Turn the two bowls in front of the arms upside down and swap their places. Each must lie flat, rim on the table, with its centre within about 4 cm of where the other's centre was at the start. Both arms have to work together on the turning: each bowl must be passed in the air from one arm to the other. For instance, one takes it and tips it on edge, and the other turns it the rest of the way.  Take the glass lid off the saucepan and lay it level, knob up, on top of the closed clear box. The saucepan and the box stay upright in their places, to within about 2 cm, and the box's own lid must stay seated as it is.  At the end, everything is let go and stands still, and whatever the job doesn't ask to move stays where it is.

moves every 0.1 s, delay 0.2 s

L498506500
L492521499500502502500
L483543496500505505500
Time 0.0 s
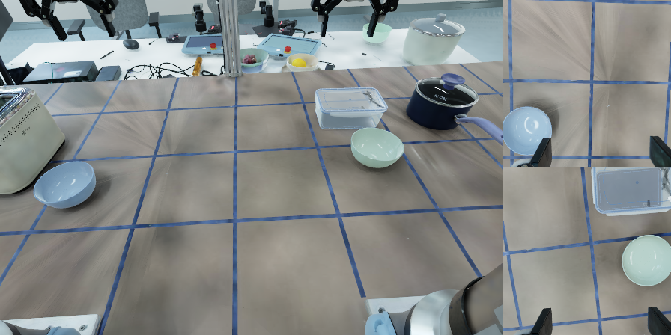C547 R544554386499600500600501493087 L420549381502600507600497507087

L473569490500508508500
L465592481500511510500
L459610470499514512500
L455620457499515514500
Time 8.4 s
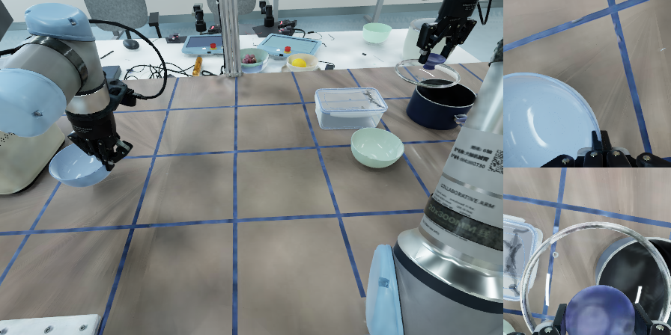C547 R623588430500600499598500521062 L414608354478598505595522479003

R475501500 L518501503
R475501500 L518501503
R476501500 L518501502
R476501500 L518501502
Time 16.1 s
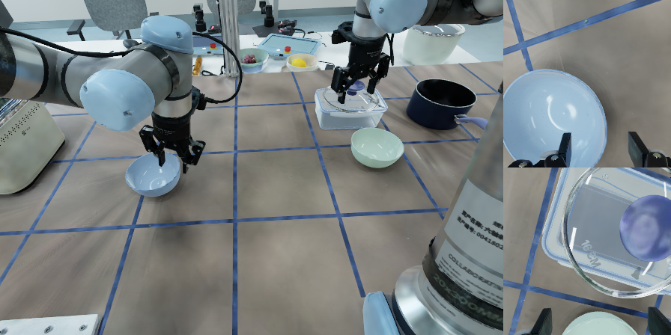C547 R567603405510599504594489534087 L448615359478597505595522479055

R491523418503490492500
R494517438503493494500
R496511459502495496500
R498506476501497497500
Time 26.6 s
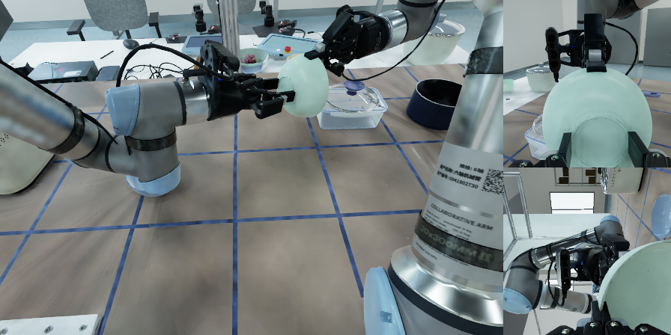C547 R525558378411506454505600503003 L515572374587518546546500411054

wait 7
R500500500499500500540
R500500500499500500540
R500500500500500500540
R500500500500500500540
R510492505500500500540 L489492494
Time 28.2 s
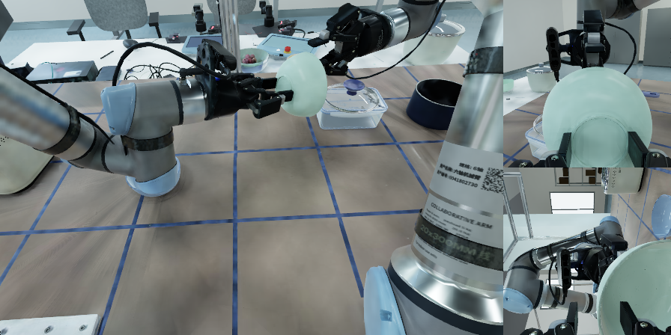C547 R526557380411506454505600502044 L513571373587518546546500411054

R506496502500500500509 L494496497
R503498501 L497498499
L499499499
hold
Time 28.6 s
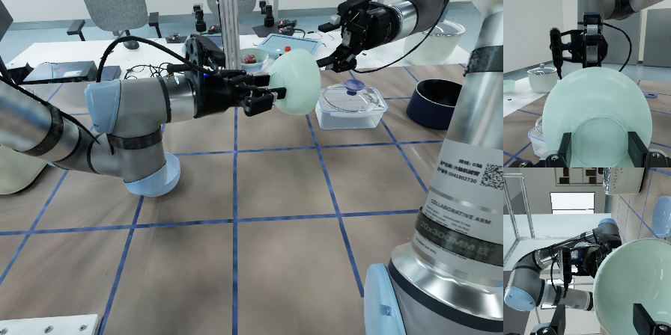C547 R530554381411506454505600502065 L510568371587518546546500411054

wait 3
L499501503
L494503509500498502490
L486506519500495505490
L474510531499492508490
L461514543499489511490
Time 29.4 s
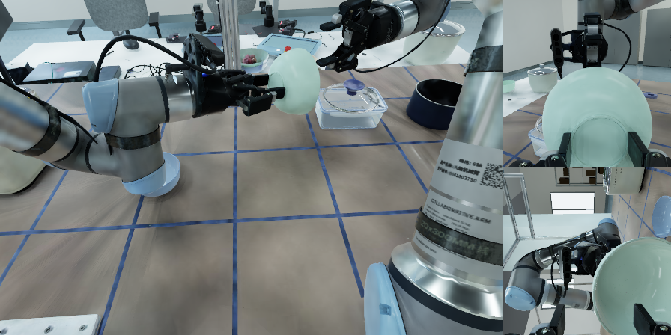C547 R530554381411505454505600502066 L509568371587518546547500412054

L448519552499486515490
L434525558498484519490
L421531561497482523490
L408537560495482526490
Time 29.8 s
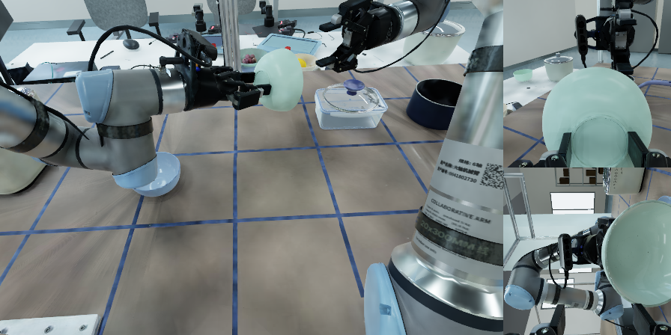C547 R530554381411505454505600502066 L501572380581526553554504416054

L395542556493482529490
L384547548490483532490
L408537533491487525490
L402540523489489526490
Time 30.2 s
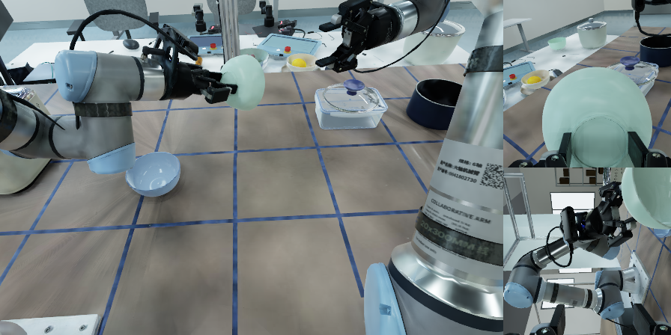C547 R530554381411505454505600502066 L480580395565543563564513425054

L395542512487491528490
L383547502484492531490
L373549489480494533490
L401538486483496525490
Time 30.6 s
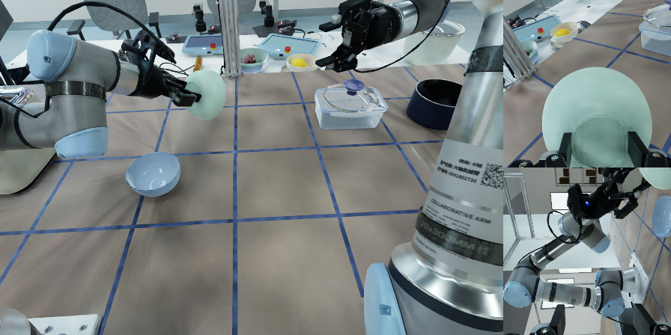C547 R530554381411506454505600502066 L455590402546562564568522430054

L400537474481498524490
L401535463479500523490
L397536450476502524490
L396534439473504523490
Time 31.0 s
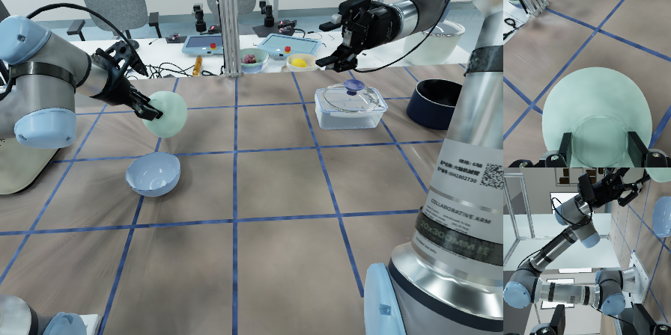C547 R530554381411506454505600502066 L429600399527580554565527429054

L402530429471506521490
L411525424471508518490
L422519422472509515490
L433514424473509512490
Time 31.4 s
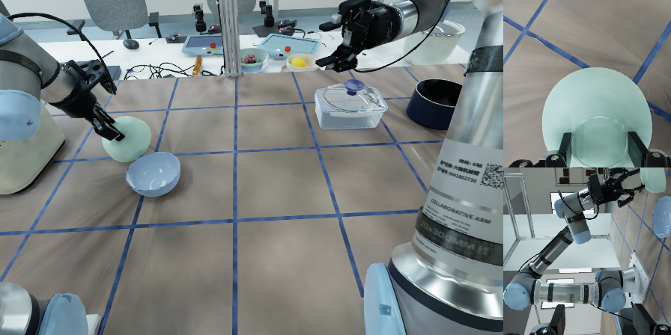C547 R530554381411506454505600502066 L404609385511593535558523422054

L445509429476509509490
L456506438479508506490
L467503449483506504490
L477502462488505502490
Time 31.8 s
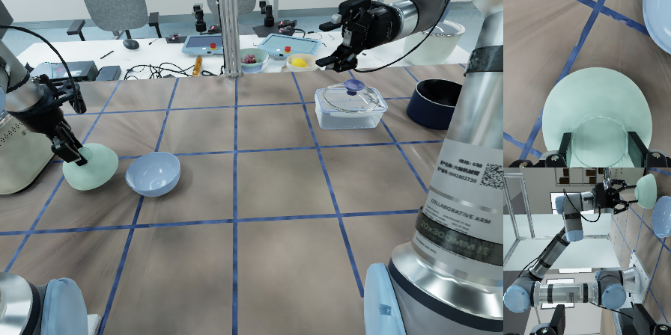C547 R530554381411506454505600502066 L387613367502599513550510414054

L486501475492503501490
L492501485496502500490
L496500492
L498500496
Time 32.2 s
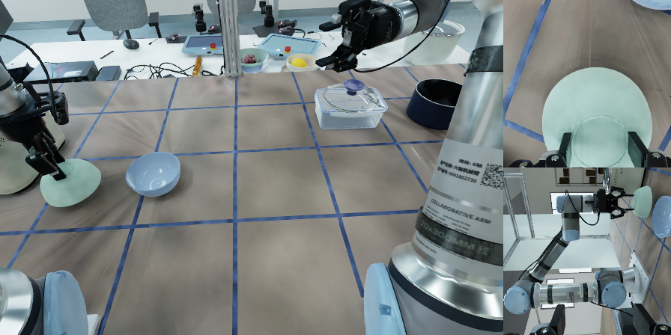C547 R530554381411506454505600502066 L381613357500600501546501411054

L499500498
hold
hold
hold
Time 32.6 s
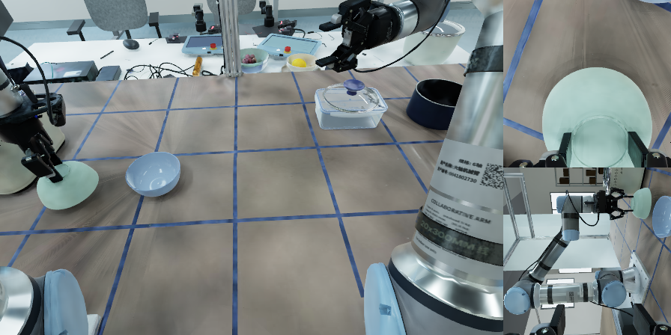C547 R530554381411506454505600502066 L380613355501600500545500411054

hold
L500505500
L500509500
L500513500
L500516501
L500517501
L500517501
L500514501
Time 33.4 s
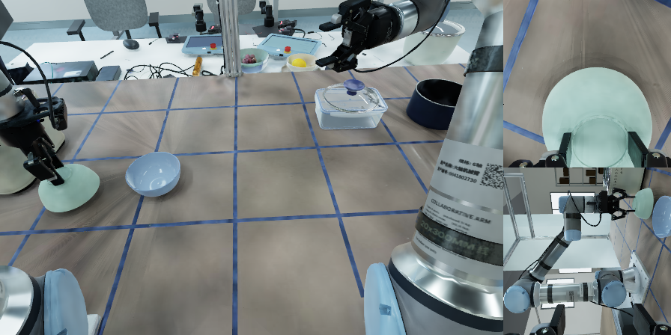C547 R530554381411506454505600502066 L380616355501600500545500411054

L500512500
L500510500
L500507500
L500504501
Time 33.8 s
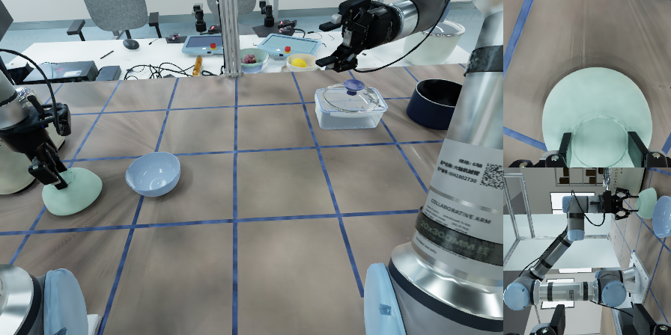C547 R530554381411506454505600502066 L380619355501600500545500411054

L500502501500500500533
L500501501500500500533
L501501501500500500533
L501501500500500500533
